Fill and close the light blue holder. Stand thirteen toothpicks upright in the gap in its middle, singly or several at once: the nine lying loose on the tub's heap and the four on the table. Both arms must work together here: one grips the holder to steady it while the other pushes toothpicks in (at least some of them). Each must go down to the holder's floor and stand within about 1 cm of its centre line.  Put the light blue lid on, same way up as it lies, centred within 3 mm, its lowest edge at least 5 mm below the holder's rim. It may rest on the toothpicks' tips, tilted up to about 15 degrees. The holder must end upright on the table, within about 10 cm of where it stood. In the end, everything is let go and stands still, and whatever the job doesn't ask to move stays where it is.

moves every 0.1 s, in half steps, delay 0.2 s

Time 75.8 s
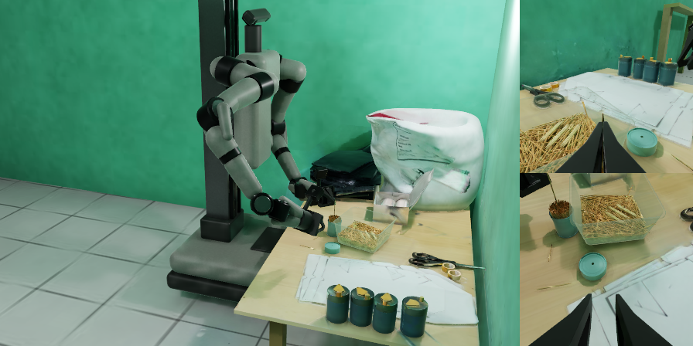C520 R547678616558552562573500432019e467588612 L565683670538490408408500462000e513639772

L501514496
L501512497
L501514497
L503512497
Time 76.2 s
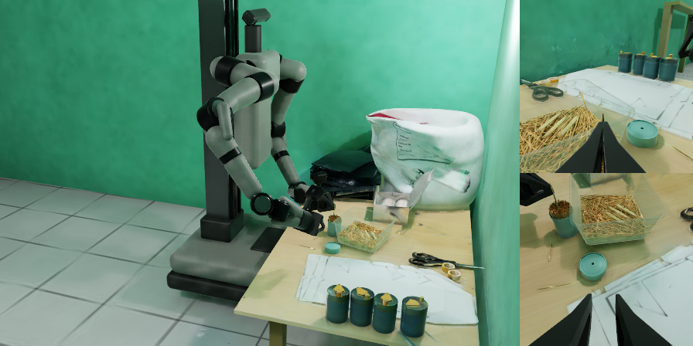C520 R547678616558552562573500432019e467588612 L564687670538490408408500462000e513640768

L502512495
L502510495
L502504495
hold
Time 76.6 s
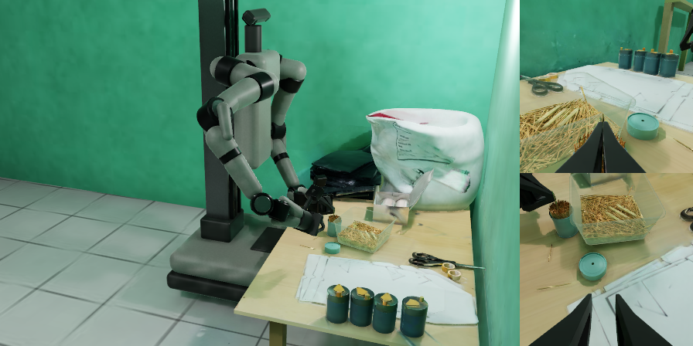C520 R547678616558552562573500432019e467588612 L564690670538490408408500462000e514641766

L504498499
hold
hold
L501498497
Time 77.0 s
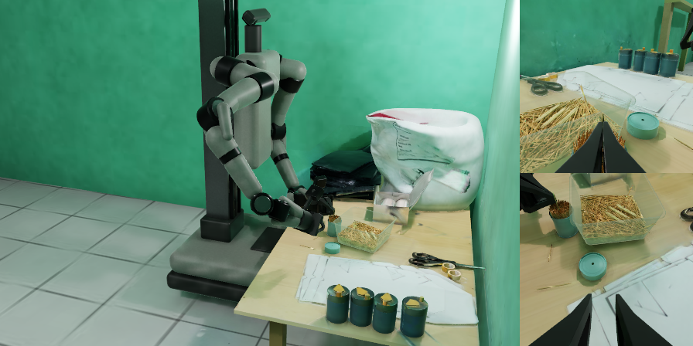C520 R547678616558552562573500432019e467588612 L564691670538490408408500462000e514641765

hold
hold
hold
L500498500500500500522
L500498500500500500523
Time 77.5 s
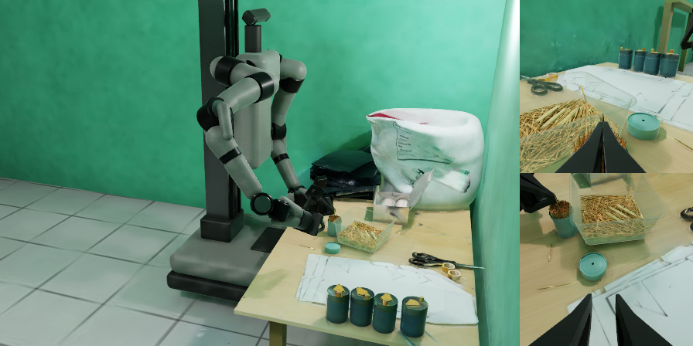C520 R547678616558552562573500432019e467588612 L565690670538490408408500462000e514641765

L500498500500500500514
hold
hold
hold
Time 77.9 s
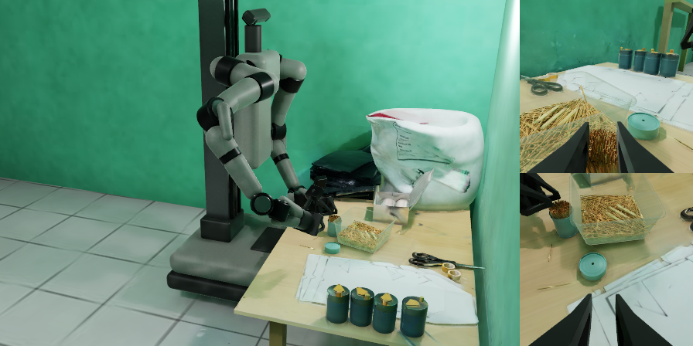C520 R547678616558552562573500432019e467588612 L565690670538490408408500462022e514640766

hold
L495488515
L487478530502502499500
L477488536516506503500
L468504535530508506500
L471508525536510504500
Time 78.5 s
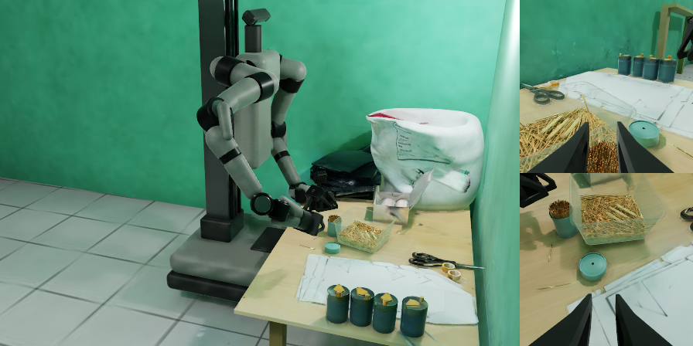C520 R547678616558552562573500432019e467588612 L563686673535495407407503465022e514637775

L476514517537512504500
L477516513537512504500
L483508512537512502500
L483508512537512502500
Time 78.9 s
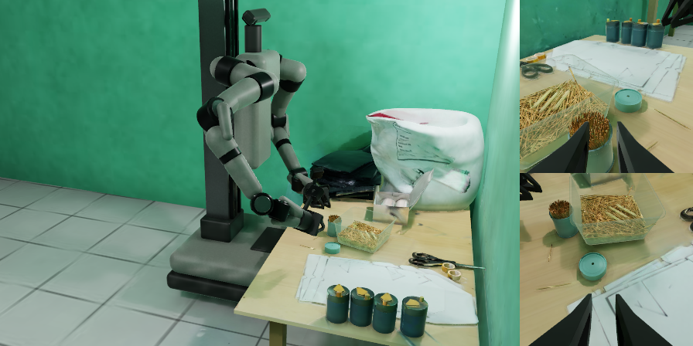C520 R547678616558552562573500432019e467588612 L558688676529518406404506472022e517632786

L481510513536510500500
L483510511536510500500
L481510511537512502500
L484506510537512502500
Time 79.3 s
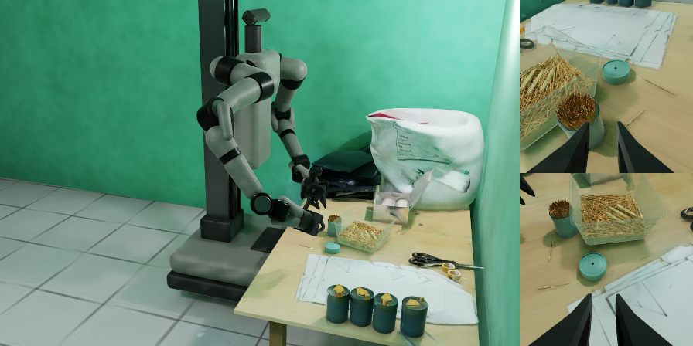C520 R547678616558552562573500432019e467588612 L554690677521542412402511482022e522627791

L484506510537512502500
L482506509535512502500
L484506508535512502500
L485504505535512502500
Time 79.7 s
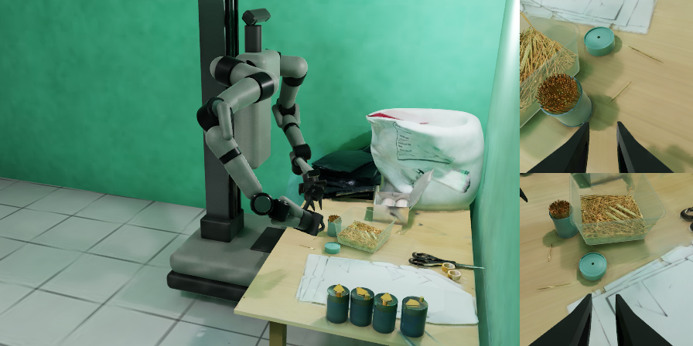C520 R547678616558552562573500432019e467588612 L550693680513565425401512493022e528624791

L485498499532512501500
L486498497532512501500
L485500499534512500500
L487498498532512501500
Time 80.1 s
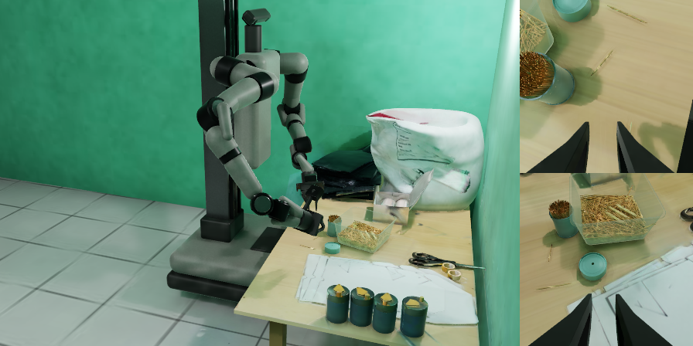C520 R547678616558552562573500432019e467588612 L546695683506583444401510505022e533624786

L485502501533512503500
L487508505537510502500
L488506502536512500500
L489508498532512501500
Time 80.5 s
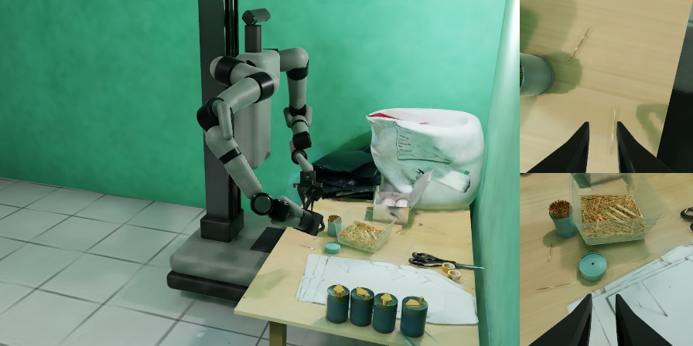C520 R547678616558552562573500432019e467588612 L542696684499595470401505516022e541625775

L491512499530510502500
L496516499520506501500
L496514495506504500500
L496516501504502501500
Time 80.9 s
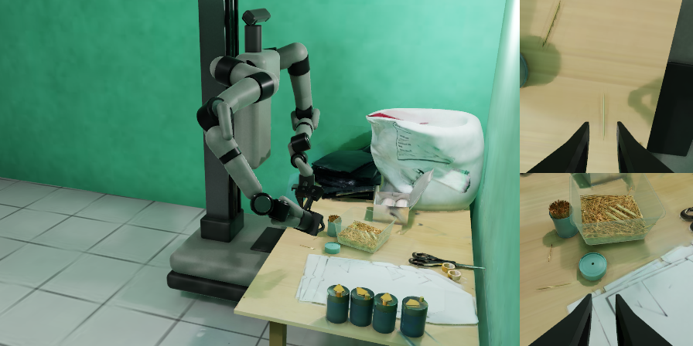C520 R547678616558552562573500432019e467588612 L541699684498599486403501522022e545625765

L494518502
L495516498503502501500
L495516498
L493510498501502502500
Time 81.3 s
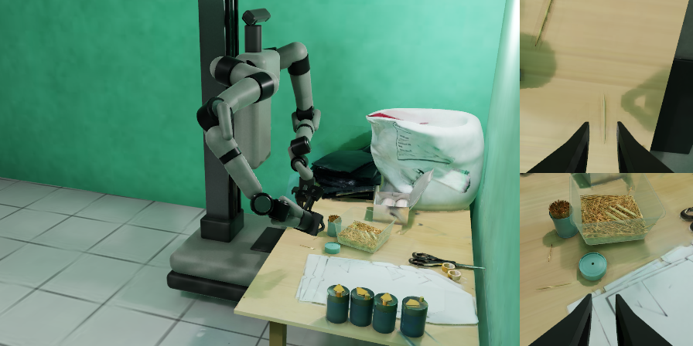C520 R547678616558552562573500432019e467588612 L541702685498599489403501523022e546625763

L493506498
L493504498
L493502498
L492502496
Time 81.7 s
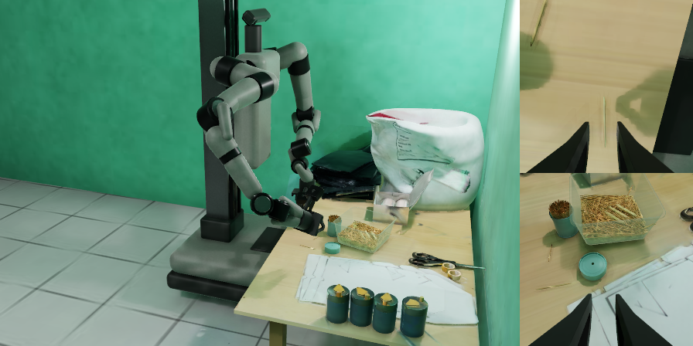C520 R547678616558552562573500432019e467588612 L541703685498599490403501523022e546625762

L492502496
L495502498
hold
hold
hold
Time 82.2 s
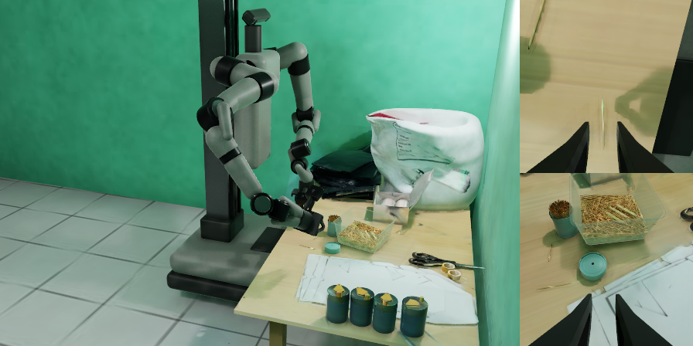C520 R547678616558552562573500432019e467588612 L541703685498599489403500524022e545625762

hold
L502510499500496500500
L502522499501494502500
L502518499
L508514497
L507514495
L506516500
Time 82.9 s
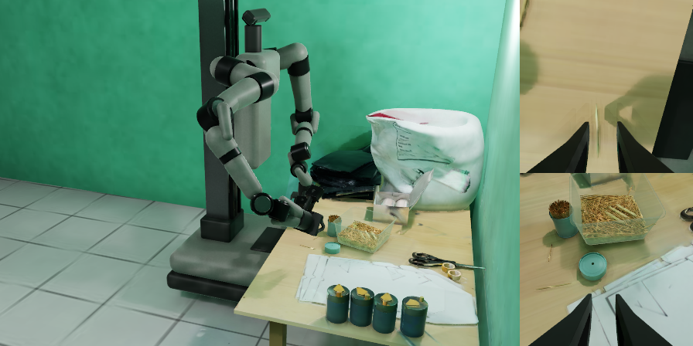C520 R547678616558552562573500432019e467588612 L539707684496599490403498522022e544626761

L506510500
L508508497
L509508497
L508508499
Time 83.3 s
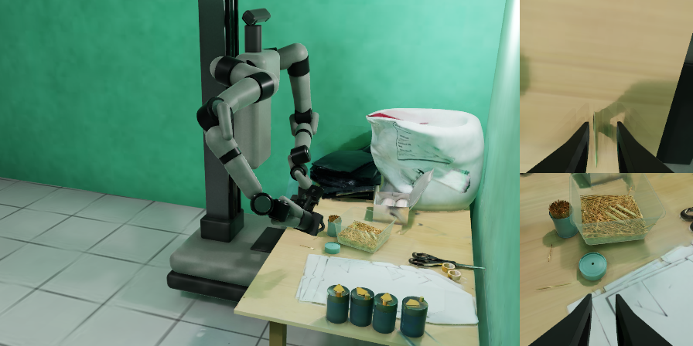C520 R547678616558552562573500432019e467588612 L539710685496599490403498522022e543627761

L506508500
L508508499
L508508497
L509504497e506496494
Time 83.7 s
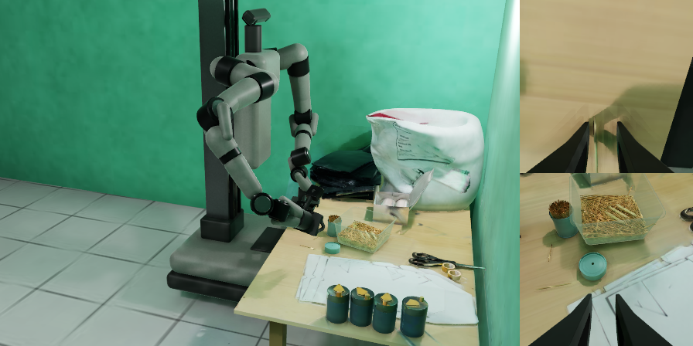C520 R547678616558552562573500432019e467588612 L539711685495599490403498522022e543627760

L509504497e506496494
L510504498
L508504499
L508504499
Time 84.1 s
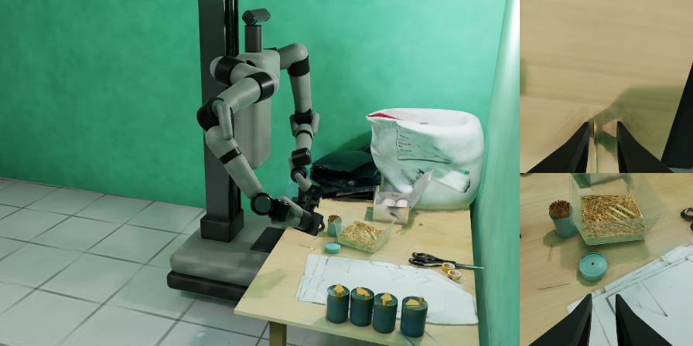C520 R547678617558552562573500432019e467588612 L539711685495599490402498522022e544627760

L508504499
L508504499
L508504499
L508504499
L508504499
L508504499
L508504499
L508504499
L508504499499500496495
L508504499499500496495
L508504499499500496492
L508504499499500498492
L511500500501498496494
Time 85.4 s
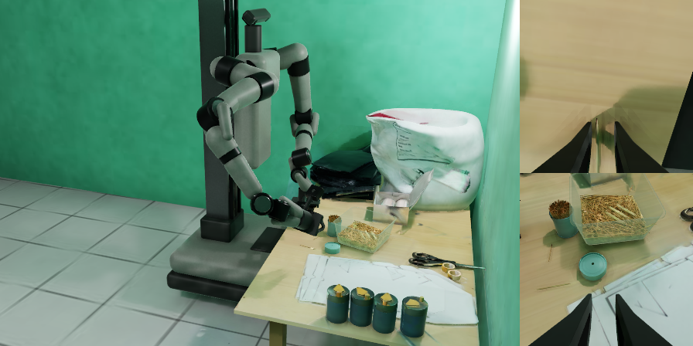C520 R547678617558552562573500432019e467588612 L540711684496599490402498522015e544627760

L510500505501498496495
L508500504501498496495
L511500502501498496495
L513500502
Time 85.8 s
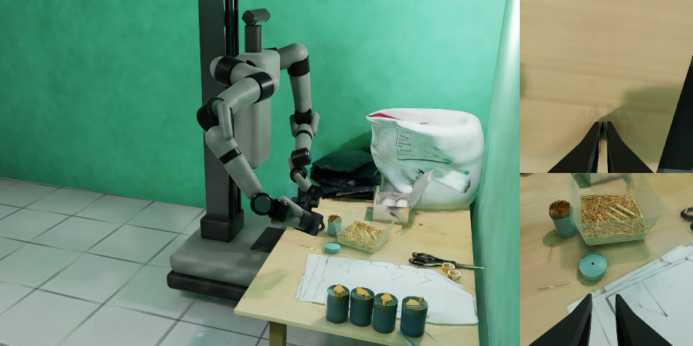C520 R547678616558552562573500432019e467588612 L538711684495599490402497522002e544627760

L516502503
L516500503
L516500503
L516482503499498496506
L518464502496498495500
L520452497485494495500
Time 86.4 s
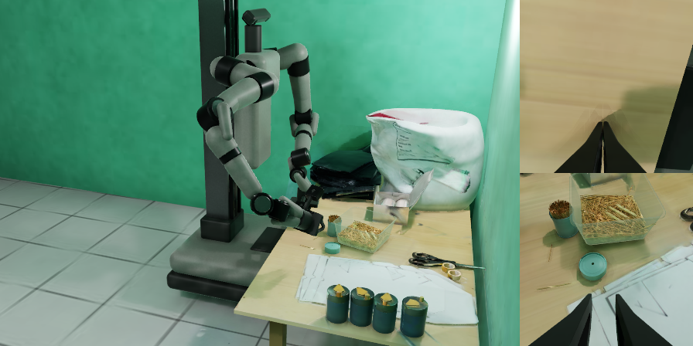C520 R547678616558552562573500432019e467588612 L538711684495599489403498522001e543627761

L523456500476490494500
L525468504471488496500
L514478503468488499500
L518480504468486499500
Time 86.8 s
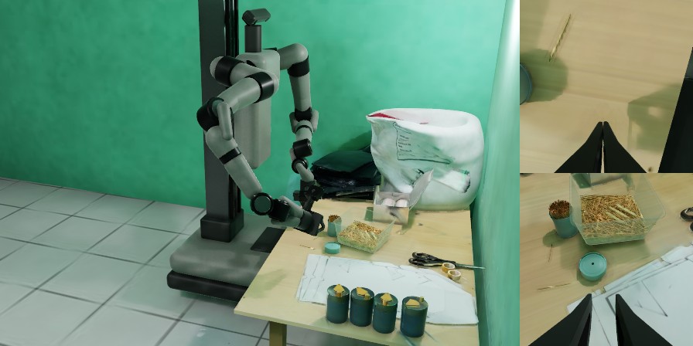C520 R547678616558552562573500432019e467588612 L543701681500596472402505518001e542626769

L518478504467488497500
L517476500467488497500
L518476502469488496500
L519474500467488497500
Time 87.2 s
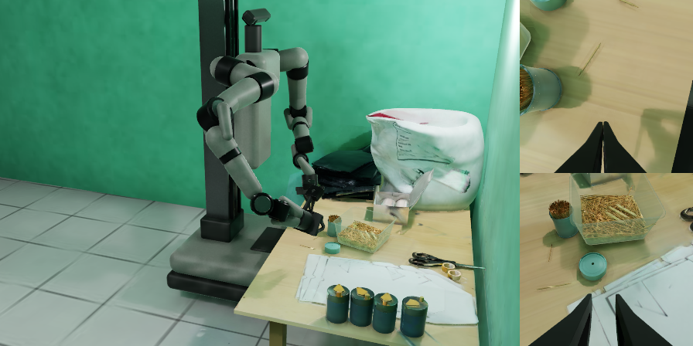C520 R547678616558552562573500432019e467588612 L547695679505584446401510507001e537625782

L519474500467488497500
L520476501467486497500
L517476500467486497500
L518476502468488499500
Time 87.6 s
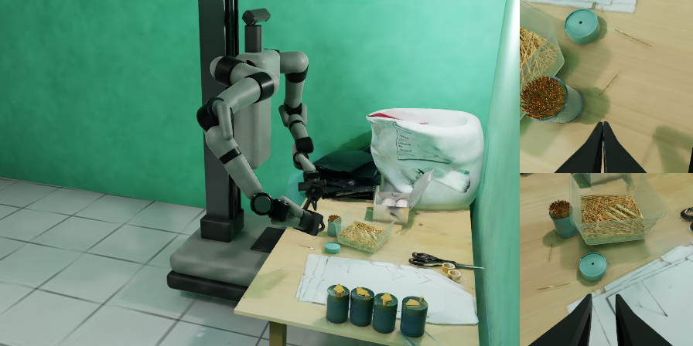C520 R547678616558552562573500432019e467588612 L550690677511570429401512497001e532624788

L520478501468488499500
L523480504469486496500
L518488508469488496500
L519488510470488498500
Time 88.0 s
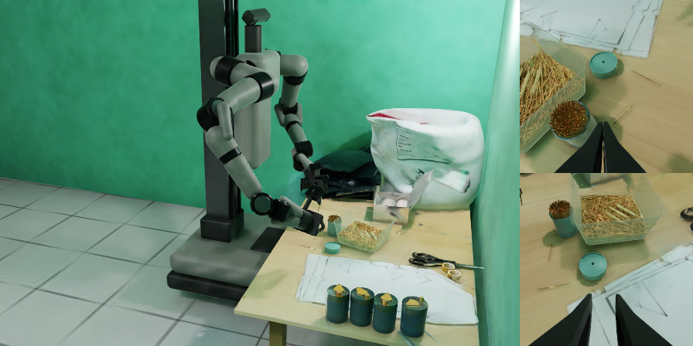C520 R547678616558552562573500432019e467588612 L554683674518549415402512486001e528624792

L523490511470486498500
L522488509467486497500
L520490510468488499500
L524484502465488498500
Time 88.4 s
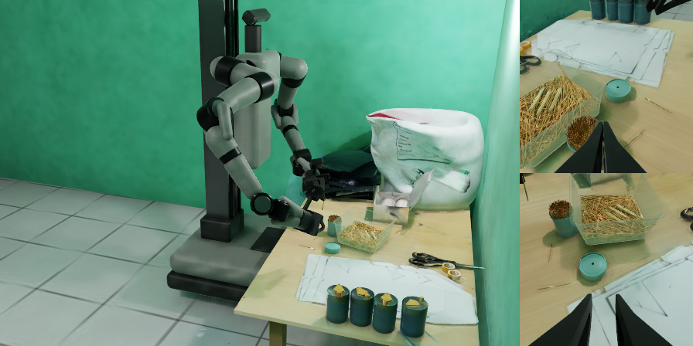C520 R547678616558552562573500432019e467588612 L557681676525527407403510477001e523626792

L527484499465486498500e459534468
L521490488470488500500e460536459
L513494483477490500500
L513496483483494500500
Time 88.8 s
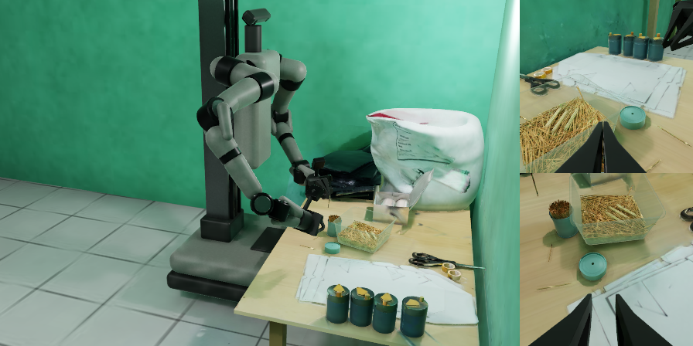C520 R547678616558552562573500432019e467588612 L562677676533504406406505467001e517631787

L516496490489496500500
L514498493493496498500
L514498491493494498500
L513500489493496498500
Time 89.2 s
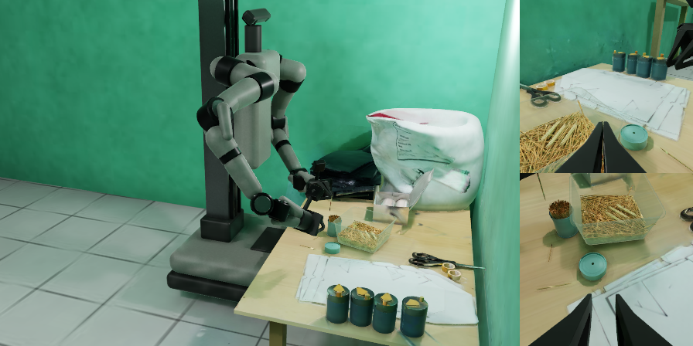C520 R547678616558552562573500432019e467588612 L563677672535495407406501465001e514635781

L510500488491496499500
L510502492494496500500
L509500497
L507498502
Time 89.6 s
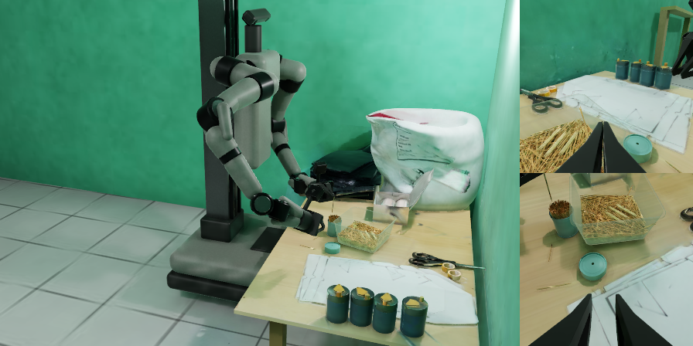C520 R547678616558552562573500432019e467588612 L564677670537489408407499463001e513637777

L506502504
L506502504
L506502504
L506502504
L503500503
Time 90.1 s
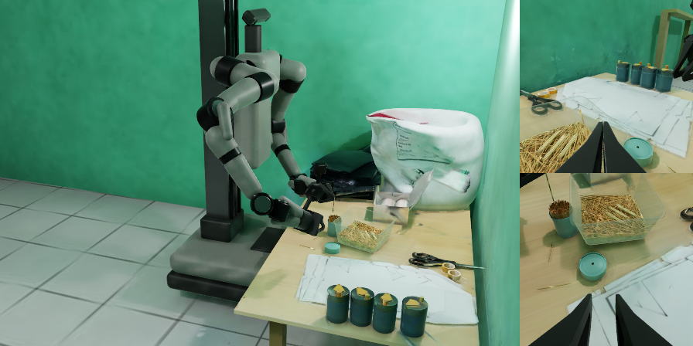C520 R547678616558552562573500432019e467588612 L565677670538489408407499462001e513638776

hold
hold
L503508501
L504516499
L501524497
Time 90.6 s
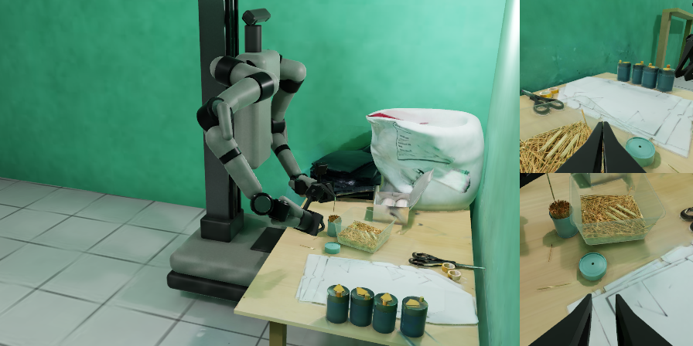C520 R547678616558552562573500432019e467588612 L565677670538489408408500462001e513638775

L501524496
L501526497
L501524497
L502518495
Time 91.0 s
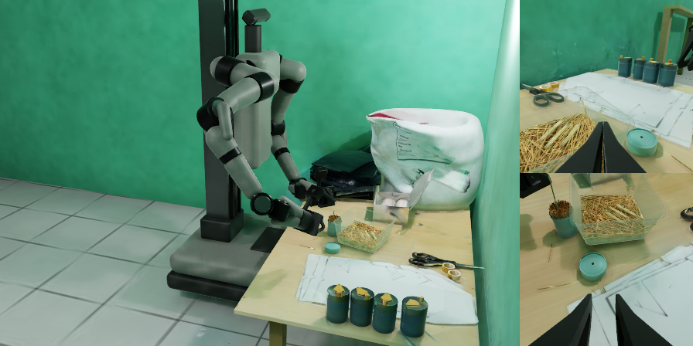C520 R547678616558552562573500432019e467588612 L565684670538490408408499462001e513639771

L502512495
L502510495
L503510497
L503510497
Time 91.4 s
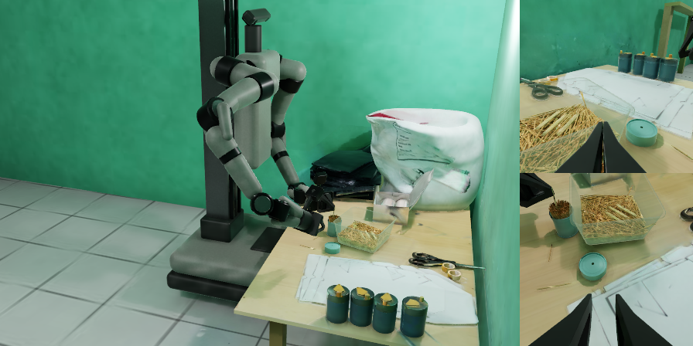C520 R547678616558552562573500432019e467588612 L564688670538490408408499461001e513640767

L503510497
L503508497
L503502497
L502496495
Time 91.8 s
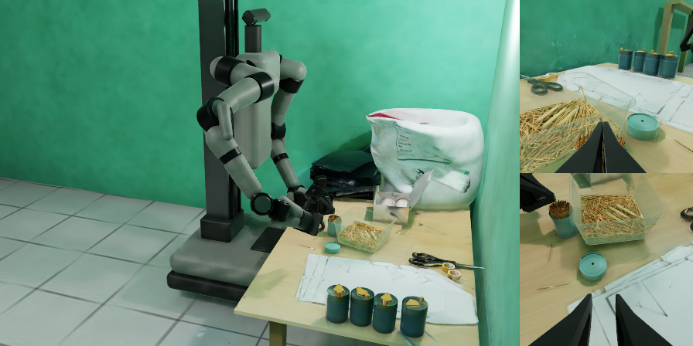C520 R547678616558552562573500432019e467588612 L564691670539490408408499461001e513641765

L503496497
L503496497
L503496497
L504496499
L504498499
hold
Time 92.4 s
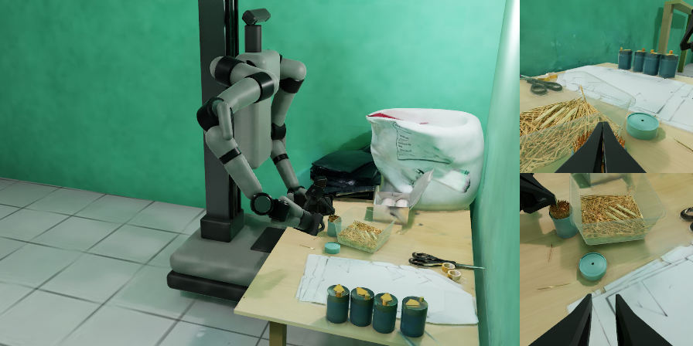C520 R547678616558552562573500432019e467588612 L565690670538490408408499462001e513641765

hold
hold
hold
L500498500502500499540
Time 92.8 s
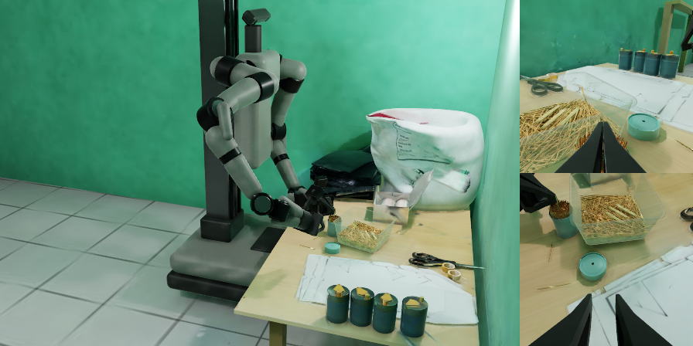C520 R547678616558552562573500432019e467588612 L565690670538489408408499462001e514641764

L500498500502500499540
L500498500500500500540
L500500500500500500530
L493502515500500500517
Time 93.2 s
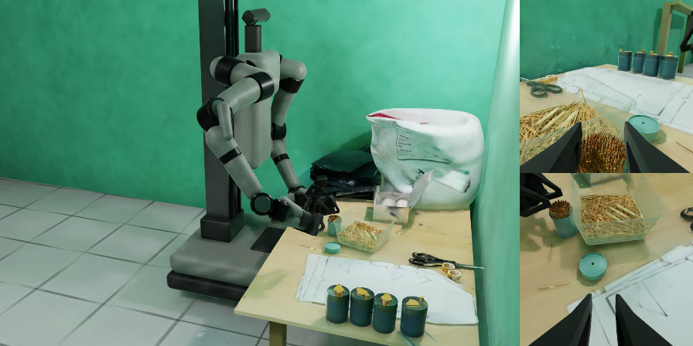C520 R547678616558552562573500432019e467588612 L565690670538489408408500462052e514641765

L487502530501500502506
L480510544506494504500
L473514544509486507500
L471516525509492507500
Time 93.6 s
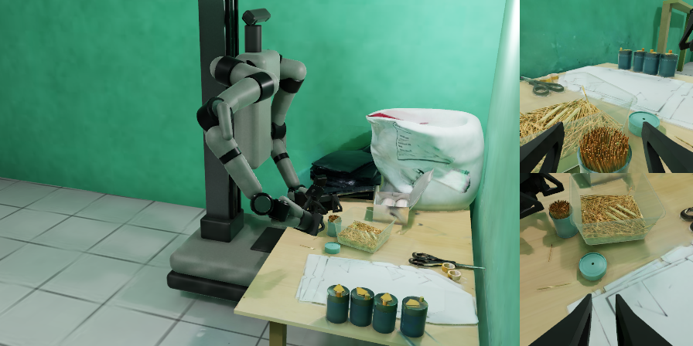C520 R547678616558552562573500432019e467588612 L565690674540490409408501460063e512640768

L476520509512488509500
L486522503517478511500
L484518497517476511500
L476522498515482512500
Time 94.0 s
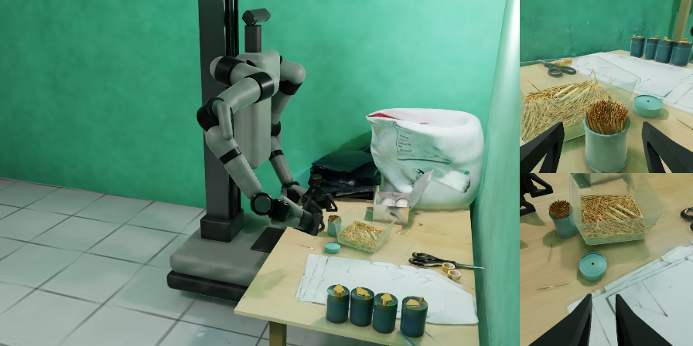C520 R547678616558552562573500432019e467588612 L563693678551501414414499449063e506639773

L484516502512486509500e443502491
L489510500509488507500e439502484
L489514500510484509500
L487510494509486507500
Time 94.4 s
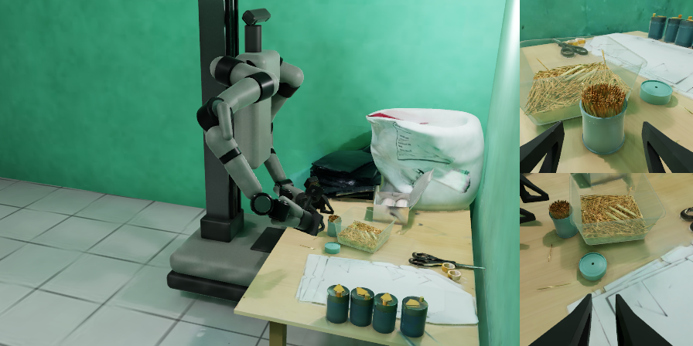C520 R547678616558552562573500432019e467588612 L560698679560512421421500439063e499639772

L492506496506486506500
L492506496506488506500e457498475
L494502494503494503500e463498479
L497500497
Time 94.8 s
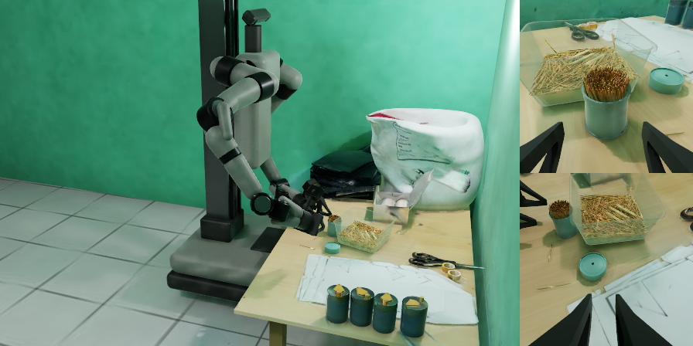C520 R547678616558552562573500432019e467588612 L558700678566520428426500433063e492639770

hold
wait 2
L517504488
L532506476
L525504482
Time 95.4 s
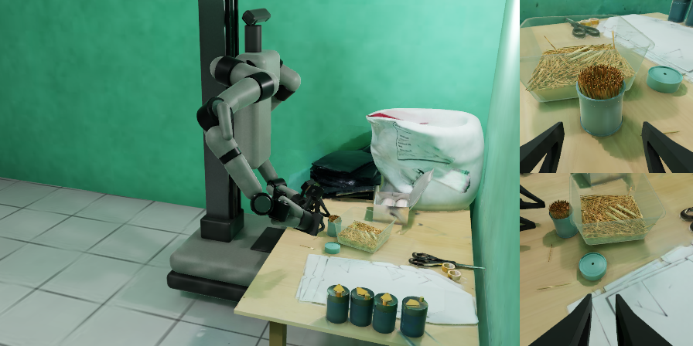C520 R547678616558552562573500432019e467588612 L559700676567520428427499432063e489640766

L522504484e499504473
Re500500500 L507510491e503502486
L508508487
Re500500500 L500508489e520502497
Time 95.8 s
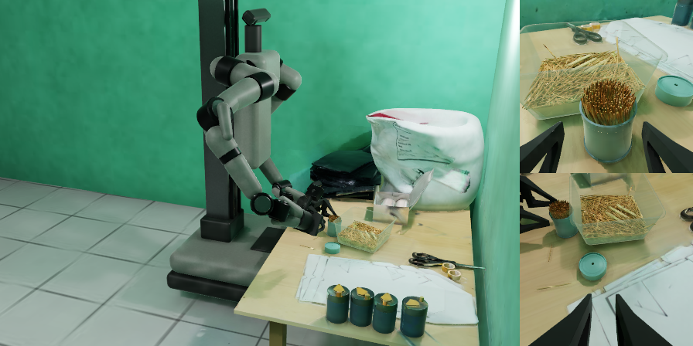C520 R547678616558552562573500432019e467588612 L564700674567519429427501431063e491641763

L509506490
L509502488
Re500500500 L502506495e509502495
L504506492
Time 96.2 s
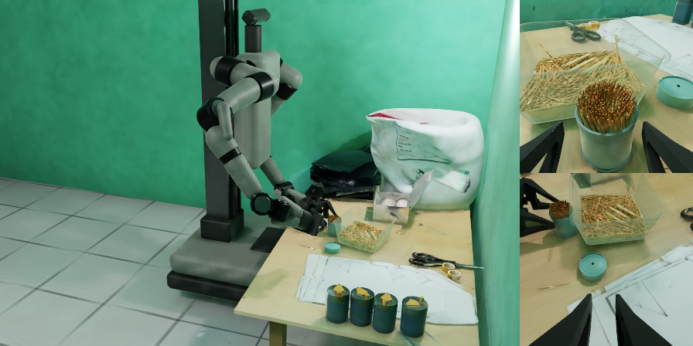C520 R547678616558552562573500432019e467588612 L565701672567520428427501432063e494641761

L507504489
Re500500500 L505502490e516502496
L505502490
L505506490
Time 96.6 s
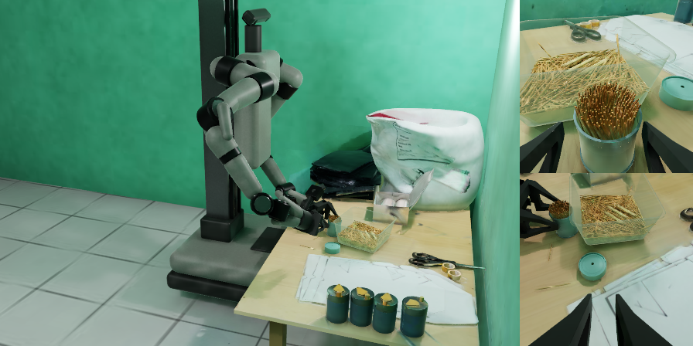C520 R547678616558552562573500432019e467588612 L566702670567520428427501432063e496642760

L507506491
Re500500500 L506502494e516500496
L505500492
L502500495
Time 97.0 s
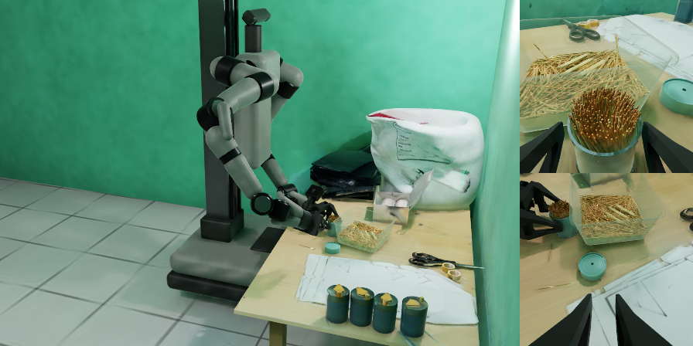C520 R547678616558552562573500432019e467588612 L567702669567520428427500432063e498642759

L497504499
L497502499
L497502499
hold
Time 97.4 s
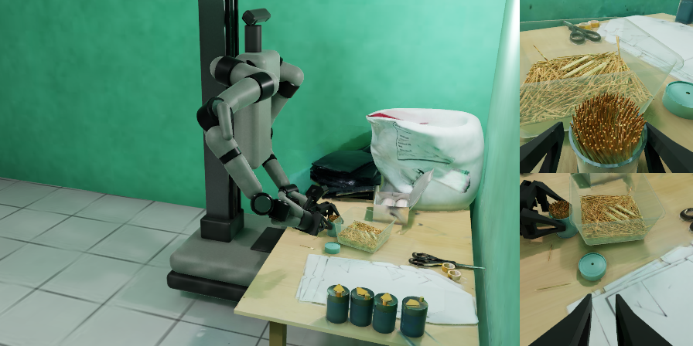C520 R547678616558552562573500432019e467588612 L568702668567520428427501432063e499642759

hold
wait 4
L498500501500500500494
L498500501500500500494
L500500500500500500488
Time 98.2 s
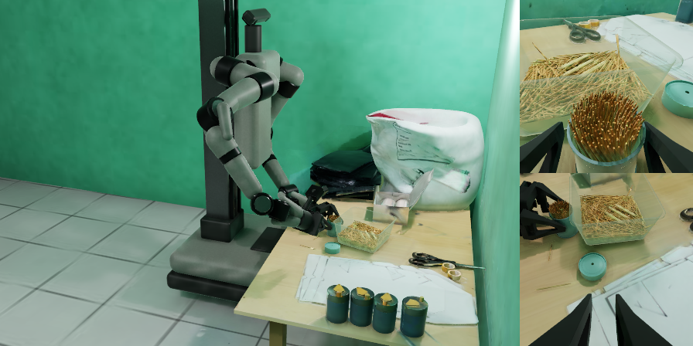C520 R547678616558552562573500432019e467588612 L568703668567520428427500432061e499642759

L500500500500500500488
L500500500500500500488
L500500500500500500488
L500500500500500500494
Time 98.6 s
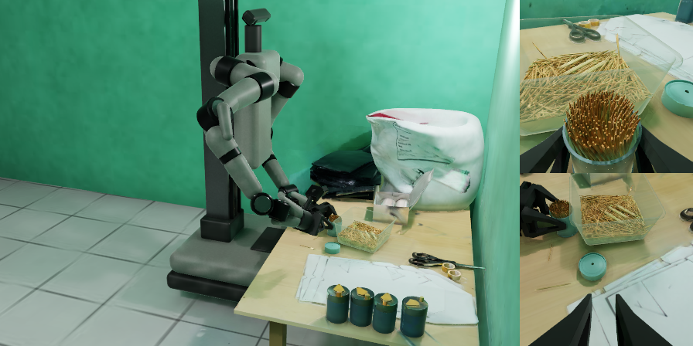C520 R547678616558552562573500432019e467588612 L568703668567520428427500432048e499642759

L500500500500500500494
R501502508499506504500 L489494510501500502494
R502506516498512507500 L480488520499500503504
R498514529497520514500 L485480535495508504500e463492539
